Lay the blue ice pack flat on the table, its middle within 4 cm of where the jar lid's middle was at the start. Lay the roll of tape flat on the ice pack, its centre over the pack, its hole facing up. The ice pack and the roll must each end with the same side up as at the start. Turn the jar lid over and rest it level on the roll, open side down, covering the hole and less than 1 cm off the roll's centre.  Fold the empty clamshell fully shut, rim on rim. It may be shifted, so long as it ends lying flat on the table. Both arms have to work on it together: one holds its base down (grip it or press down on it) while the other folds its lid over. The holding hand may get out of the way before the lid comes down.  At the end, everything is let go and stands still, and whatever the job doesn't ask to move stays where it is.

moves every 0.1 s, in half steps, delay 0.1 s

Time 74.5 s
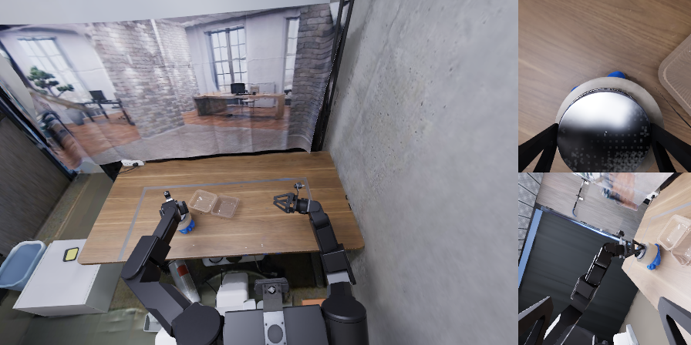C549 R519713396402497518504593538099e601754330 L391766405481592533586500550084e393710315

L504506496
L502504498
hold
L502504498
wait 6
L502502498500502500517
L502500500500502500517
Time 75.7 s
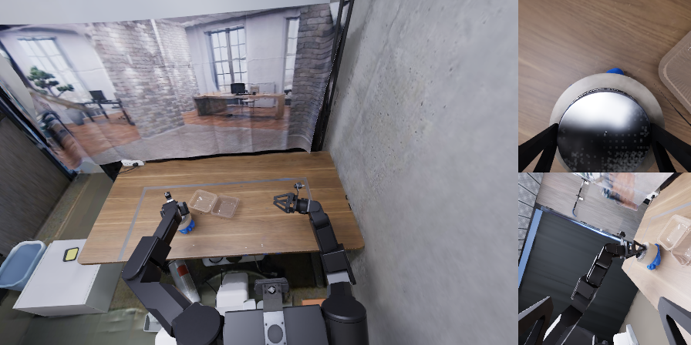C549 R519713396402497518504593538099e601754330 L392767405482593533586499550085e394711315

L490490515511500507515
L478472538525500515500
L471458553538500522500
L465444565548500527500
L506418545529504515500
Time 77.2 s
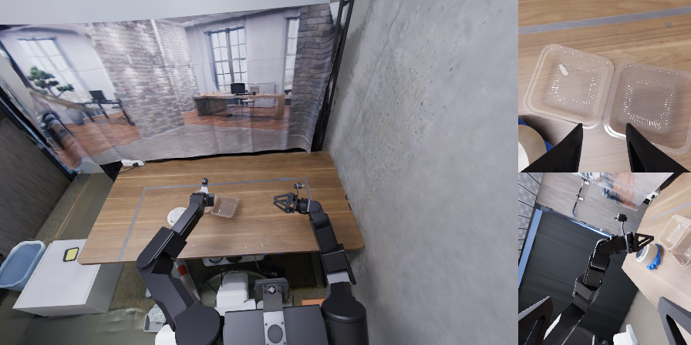C549 R519713396402497518504593538099e601754330 L441756422506584554599500489040e403713326

L571552513494530501500e539526528
L537552510496516502500e528528517
L520552506
L499522506
L493500507
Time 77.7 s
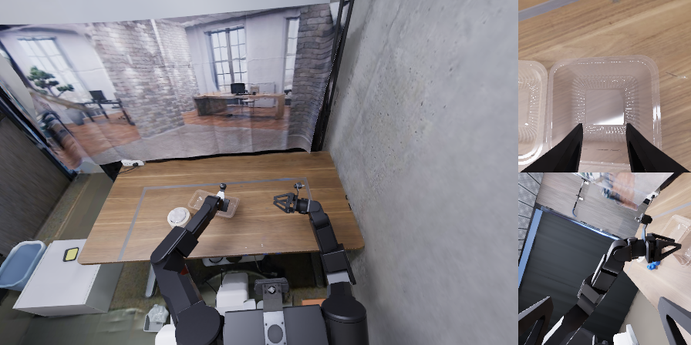C549 R519713396402497518504593538099e601754330 L454768423514586549597499474040e410718331

L491490509
L493490507
L493488507
L495488508
L495488508
L495492506
L495492506
L497490506
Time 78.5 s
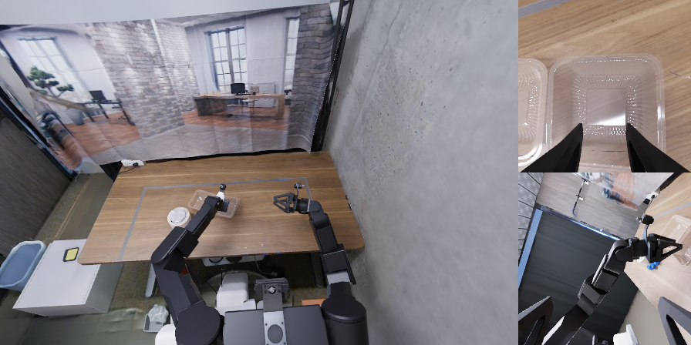C549 R519713396402497518504593538099e601754330 L453768423513586549597500475040e411718331

L498492504
L500492504
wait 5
L500530500
L502560500500502500500
L502594500
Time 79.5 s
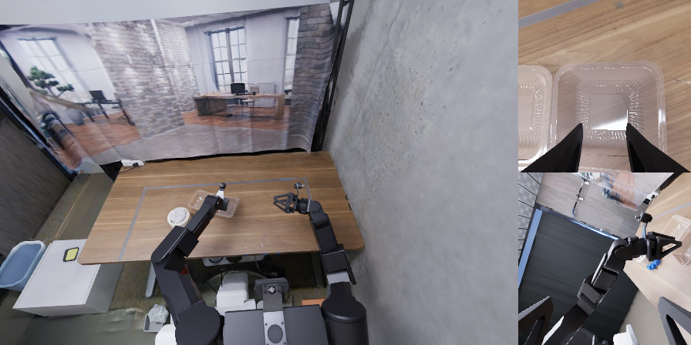C549 R519713396402497518504593538099e601754330 L453768426514584553597500474040e412719332

L500622496492502501500
L499610492490500501500
L495582493492496501500
L493544493496498502540
L497532490494500501540
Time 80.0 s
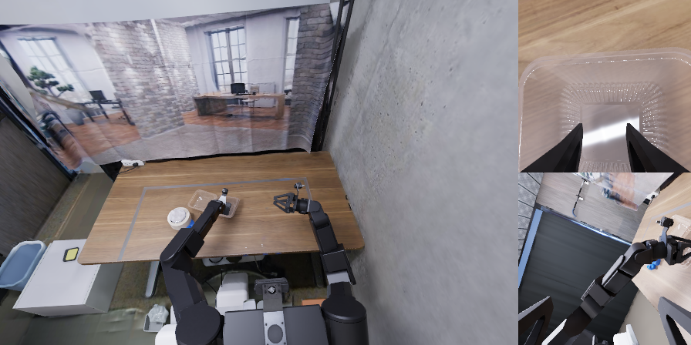C549 R519713396402497518504593538099e601754330 L453783428514585551596500473047e417723334

L499526486494500499540
L501522488496500500528
L501520488496500500517
L503518488496500500506
L530514479496498500460
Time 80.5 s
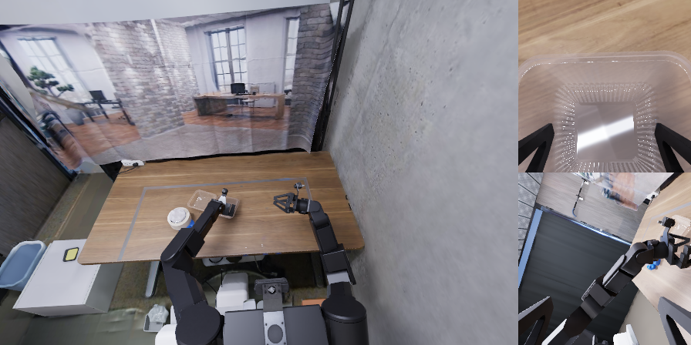C549 R519713396402497518504593538099e601754330 L453784428514585551596500473095e418725334

L558510468496498500460
L601508456498502498460e519544490
L625500456500504496477e533548495
L639500454501504492494
L627500454500502496500
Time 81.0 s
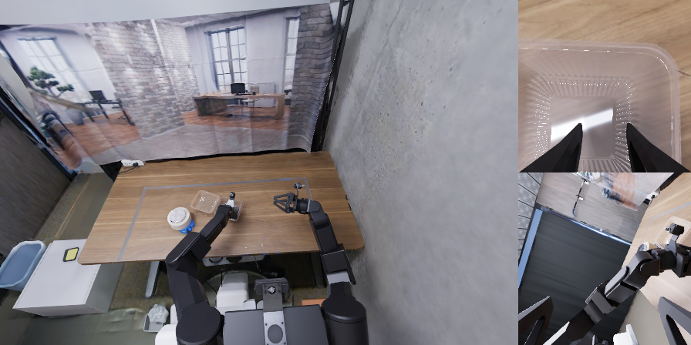C549 R519713396402497518504593538099e601754330 L469785421509586550598501480040e422730333

L603502460500502496540
L584502466500504496540
L547504477500504498540
L519504488500504500528
L505504492500500500496
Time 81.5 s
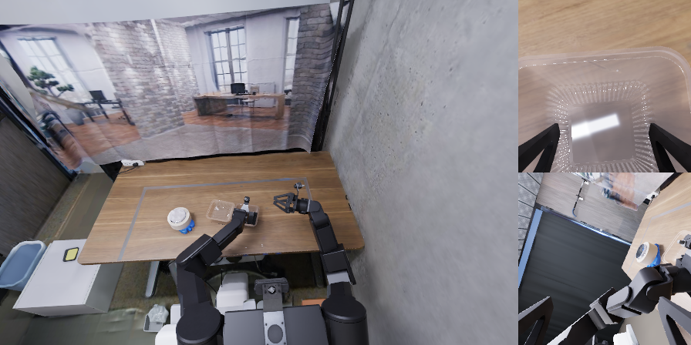C549 R519713396402497518504593538099e601754330 L484785416511586551598500480087e429735335

L503506494498500500490
L505506492498502500492
L505506494
L505506494
L502504496
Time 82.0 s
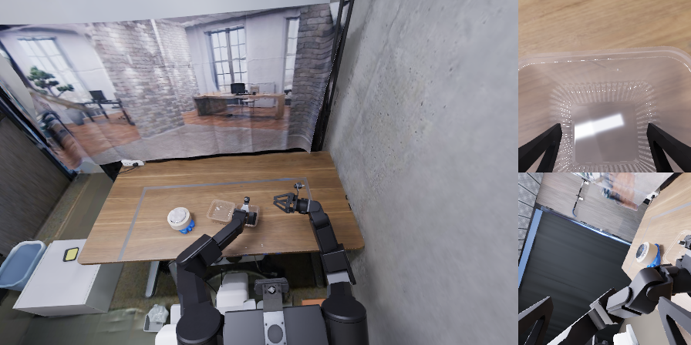C549 R519713396402497518504593538099e601754330 L484786415510586550598500480080e429735335

L502502496
hold
hold
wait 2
R506518503499500488460 L499474494
R509534507496500476460 L497446488
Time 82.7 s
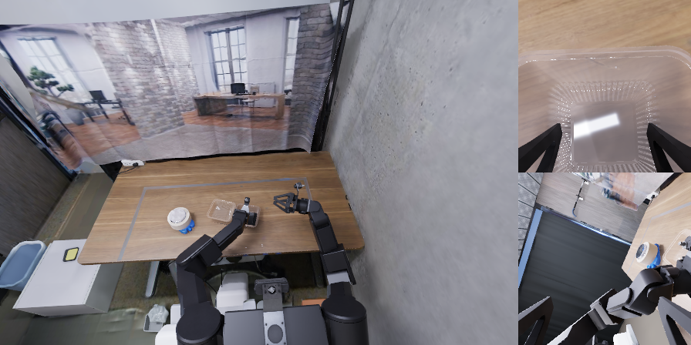C549 R519714396402497518504593538092e602753330 L485786414510586549598500480080e428735334

R537544508493500453460 L489404485504502498460
R558544502492500441460 L473374487508500501460
R564540502494502435460 L447358487516496502460
R550544501493500433465 L438364478522494500460
R511556507491496433484 L407408463524488498470e413484441
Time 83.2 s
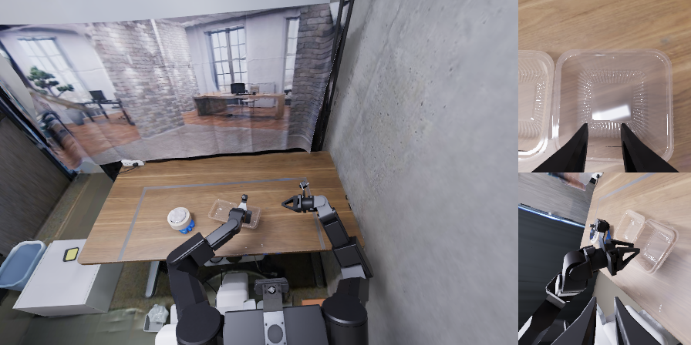C549 R531725398411542517545584529008e614739335 L481767406510586550598500481022e420730331

R488566517491498433500 L388440459526484497487
R449580531490498439500 L376486451529480495500
R421594542488500442500e411424590 L374518449530480497500
R385594541488496457500e379444586 L386546452532480497500
R385588543491496465500 L391558461534480497500
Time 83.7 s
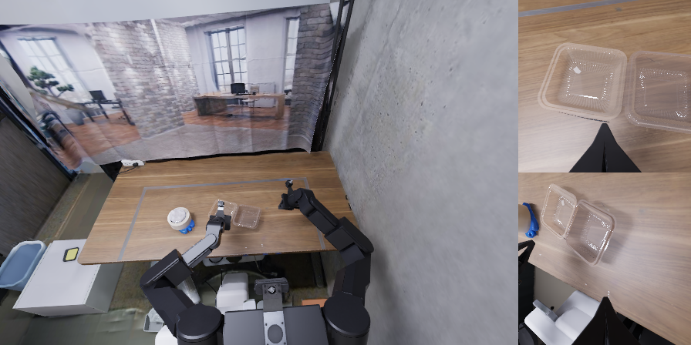C549 R520744405449585511584548526000e604720352 L452761396502567574600500496000e401733310

R391584547494502481500 L423578470522484498500
R391586545495502491500 L446588480508488501500e502546436
R402580538494502495500 L466570499504492500500e513538467
R416578536494504495500 L475560506500494500500
R443570526494504495500 L483532506
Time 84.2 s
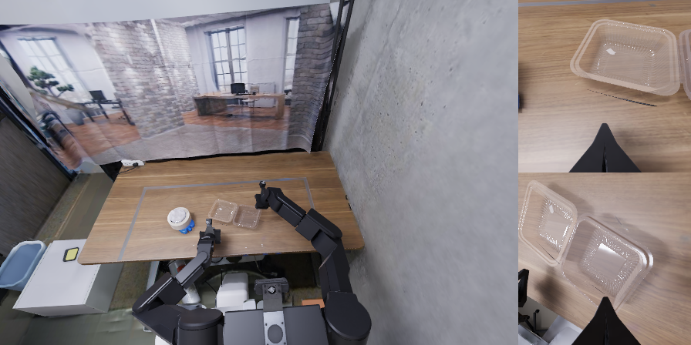C549 R497759414454588510587542526000e579718361 L442778391498558582600500503000e398742294

R464562517494504497500 L483510508
R487542509 L487500507
R498526500 L489498507
R497518494 L489500507
R493516491 L489500507
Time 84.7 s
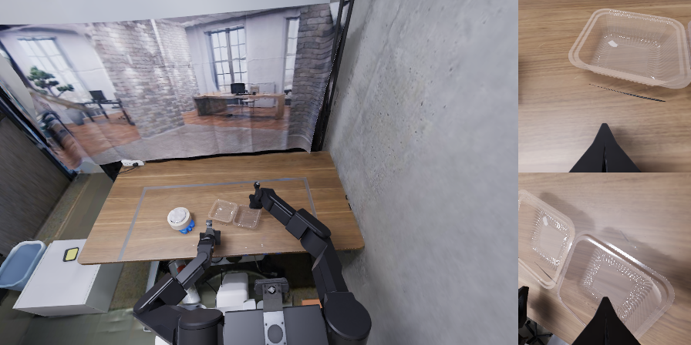C549 R491766419455589510588542524000e569719362 L441781391497559581600500503000e398743293

R493514491 L491498505
R493516491 L496498504
R493512493 L498498504
R494508495
hold
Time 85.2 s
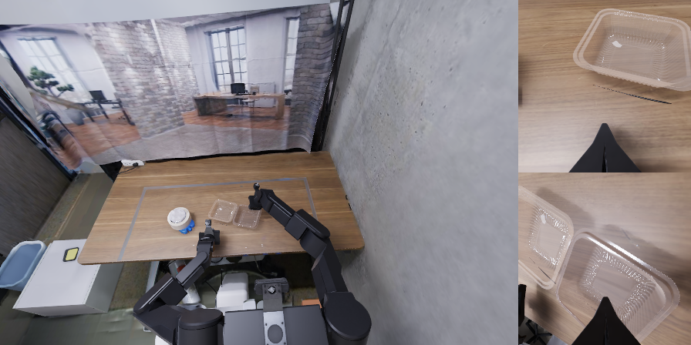C549 R490768418455589509588542523000e568720361 L440781392496559581600500504000e398743293

hold
hold
R499530492 L498506520500504500500
R500558484 L494514538500508500500
R496588480 L482516557502514502500
R491596485 L479514566502518502500
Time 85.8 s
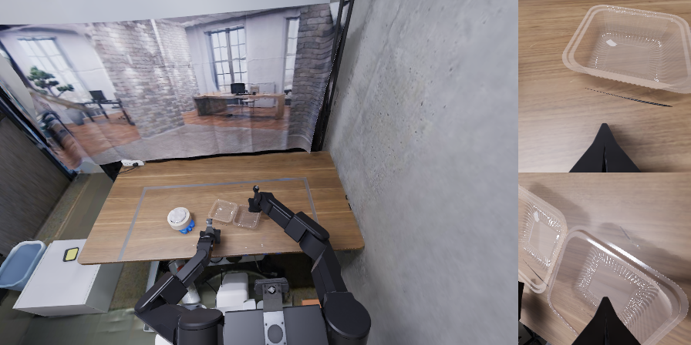C549 R489775416455589510588542524000e567723360 L442783396503559581600499497000e399743295

R490568495 L475514564500508504500
R494546499 L480510560
R504528504 L500506544
R512528501 L503502532
R516528500 L498500518
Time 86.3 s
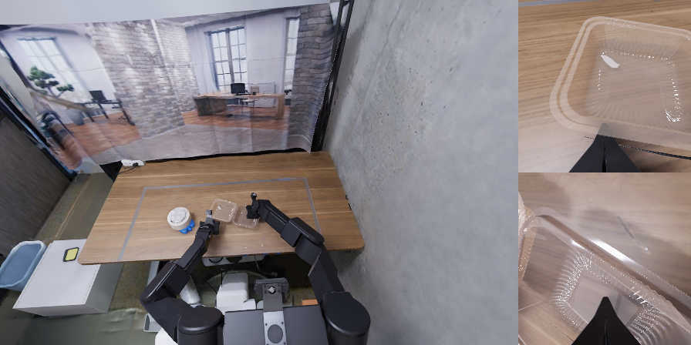C549 R486786415454588510587543526000e563728358 L439785409507558581600499492000e402741303

R518528498496504496500 L497498508
R518526498496504496500 L500498504
R519526496496504496500 L502496502
R519526496496504496500 L502496502
R519526496496504496500 L502496502
R519528496496504496500 L502496502
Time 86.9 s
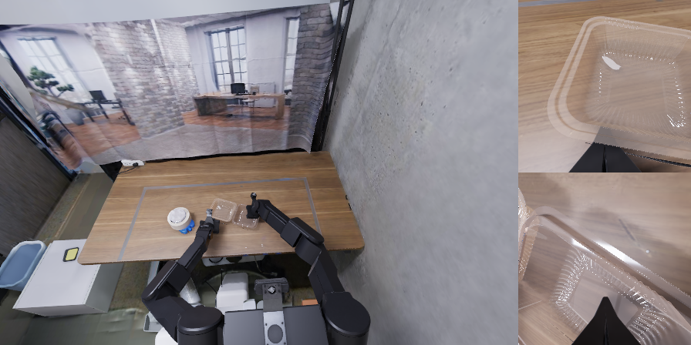C549 R486786415454588510587543526000e563728358 L439786410507559581600500492000e402741304

R519526496496504496500 L500496502
R519526496494504495500
R519526496494504495500
R518526498496504496500
R518526498496504496500
R519526496496504496500
R519526496496504496500 L498472502500496500500
R519526496494504495500 L496446504500492500500
R519526496494504495500 L513412507504492498500
R518526498496504496500 L524396504506494499500
